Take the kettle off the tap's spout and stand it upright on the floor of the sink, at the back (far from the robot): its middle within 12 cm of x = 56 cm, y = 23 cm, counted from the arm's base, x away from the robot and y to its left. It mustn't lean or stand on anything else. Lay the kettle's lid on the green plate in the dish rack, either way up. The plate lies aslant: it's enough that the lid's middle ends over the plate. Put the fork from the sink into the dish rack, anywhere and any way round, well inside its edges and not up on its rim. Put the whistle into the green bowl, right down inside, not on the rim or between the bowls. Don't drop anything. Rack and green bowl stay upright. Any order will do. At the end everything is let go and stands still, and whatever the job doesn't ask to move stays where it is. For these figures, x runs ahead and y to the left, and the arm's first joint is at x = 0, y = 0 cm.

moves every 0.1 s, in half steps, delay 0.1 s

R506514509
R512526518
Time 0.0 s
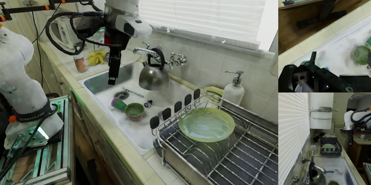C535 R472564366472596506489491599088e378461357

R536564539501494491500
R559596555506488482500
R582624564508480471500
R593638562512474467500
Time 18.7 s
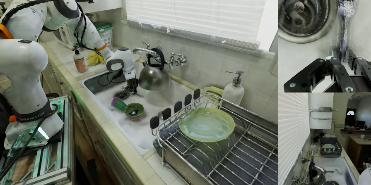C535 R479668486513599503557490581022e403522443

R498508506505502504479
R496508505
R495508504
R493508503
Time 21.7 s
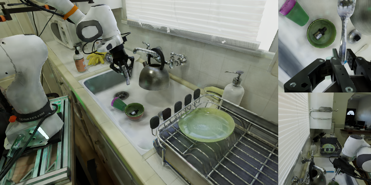C535 R478600431525597497597475509021e371473405

R581432357494564488490
R589436357494562488490
R593438358493560490490
R598440361494558491490e549532565
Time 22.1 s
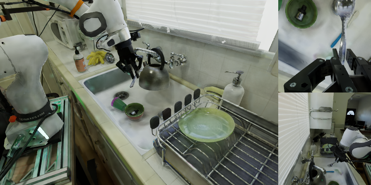C535 R491591410528595487593470478021e369476409

R601442363493556493490e571528562
R604446366495552494490
R605450369495548494490
R605460371495542496490
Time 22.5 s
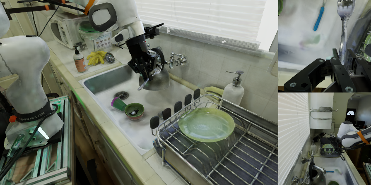C535 R506582388527593476581464454021e378480417

R605468371497538498490
R608478371498528499490
R610486372500518500490
R610500375503508502490
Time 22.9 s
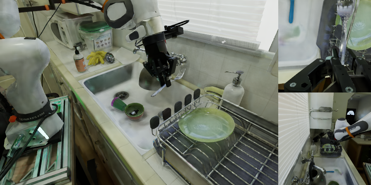C535 R521576367525591467570460441021e397481420

R613512377506500502490
R617526380509494501490
R621534380508492499490
R621540380510492497490e643510401
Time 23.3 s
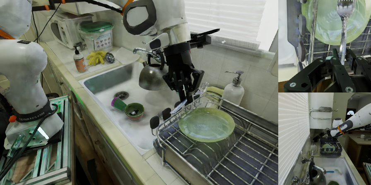C535 R535579345520591465567461437021e419483414

R620544382508490496490
R615546388506490495490
R609550394506492495490
R596552404504492495490
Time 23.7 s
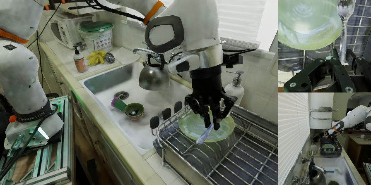C535 R549586326520592468568463437021e439486401

R588556413501494496490
R577560425499494494490
R572564434498494496490
R560554452498492496490
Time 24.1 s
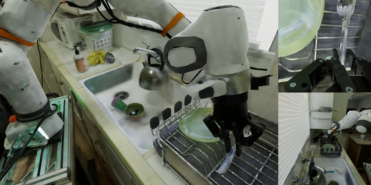C535 R559594312520593469568464436021e452494391

R549544466498492496490
R537524483499492494490
R528508496499494494490
R523498502499494494490
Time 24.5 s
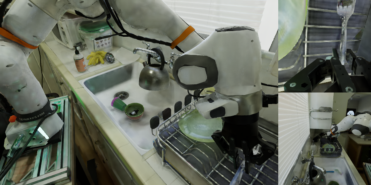C535 R563602306520593469569464437021e458500387

R519494504500494493490
R516494502500494493490
R513494502499494494490
R510496500501496496490
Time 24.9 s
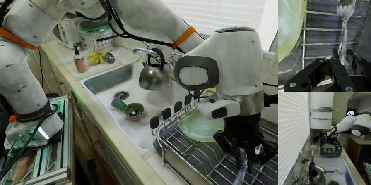C535 R565602306521593469569463437021e458501387

R506498499
hold
hold
hold
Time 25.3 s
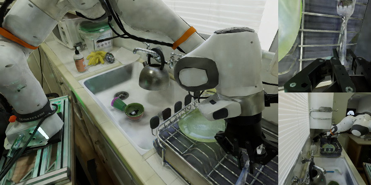C535 R566602306523592469569462438021e459501387

R499498504
R499498504
R499498504
R498498503
R498498503
R498498503
R496512502504498498490
R496528502507498493490
R494542498509496491490
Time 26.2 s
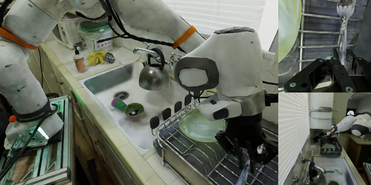C535 R566602307524592470569462438021e459501386

R489548495511496491490
R487538493510496493490
R488524496507496493490
R488512499
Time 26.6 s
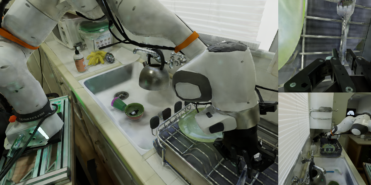C535 R567608306529592475568462438021e460502382

R488508503
R486506505
R488508503
R487508501500500503514
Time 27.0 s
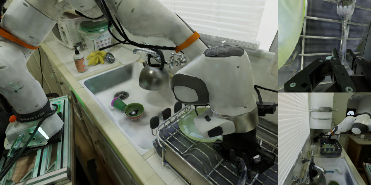C535 R567609306531592477568462438021e460501380

R487508498500502503513
R485508497499502502513
R485508497499502502506
R487508498
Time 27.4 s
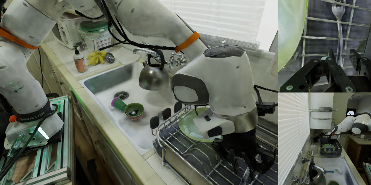C535 R567609306531592477568462438035e460501380

R491504499
R494502501
hold
hold
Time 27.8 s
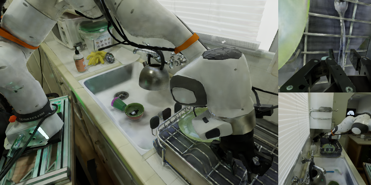C535 R566610306530592477568462437035e460501381

R499498504
hold
hold
hold
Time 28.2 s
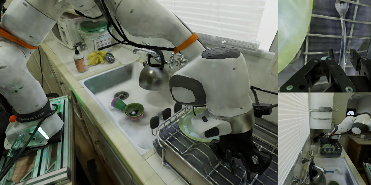C535 R565610306530592477568462438035e460501381

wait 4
R494484501
R488468506
R468432524500486503500
R448402541500472507500
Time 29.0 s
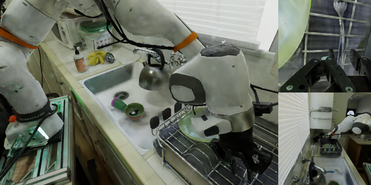C535 R565608306531592476568461438035e458498382

R420382563501450513500
R400372581503434517500
R395384611503418520500
R398396638503408520500
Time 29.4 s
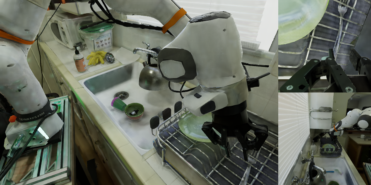C535 R558592312532592478581461456035e447486383

R415416658500400520500
R429430666499396519500
R446444663494396518500
R456448653491396516500
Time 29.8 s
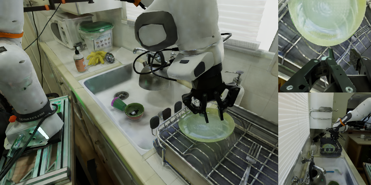C535 R548579334530595491595469500035e429470378

R461460642488396513500e429464438
R464470635486398509500
R465490627484398505500
R463506623482398504500
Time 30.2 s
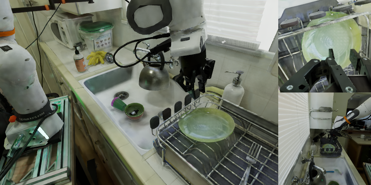C535 R542575357527596500584477549035e419465372

R460530617482398502507
R461546608480398498507
R465566596479398492508
R467580587480398490500
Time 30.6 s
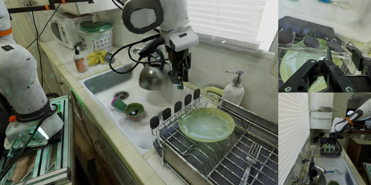C535 R535581377524597506549483586042e416464371

R470594579481400489500
R474604570481404486500
R478612561482410484500
R482616556482414484500
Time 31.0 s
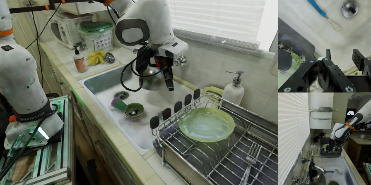C535 R527593393524596513500487599044e417465376

R485618555485418484500
R488618558486422485500
R490620565489428485500
R493624571491430486500
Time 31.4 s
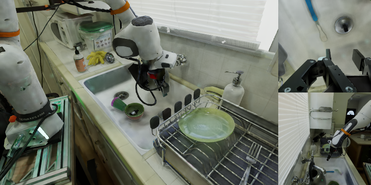C535 R520610404525595519459493591044e425469384

R510636579492442487500
R525650582495454489500
R542650568497472493500e639618516
R553646553499486494500e635626508
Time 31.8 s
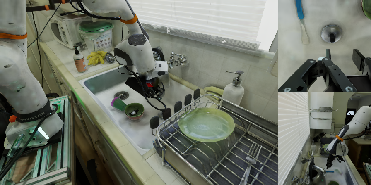C535 R515626415524594523434499575044e436477388

R557620534500494497500
R555594523
R549562514
R542536510
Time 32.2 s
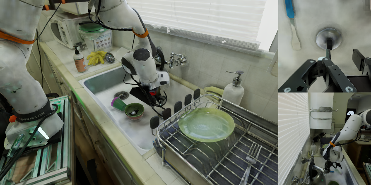C535 R518641420523595523430499571044e448489390

R536520509
R530514507
R526514504e521522491
R523514502
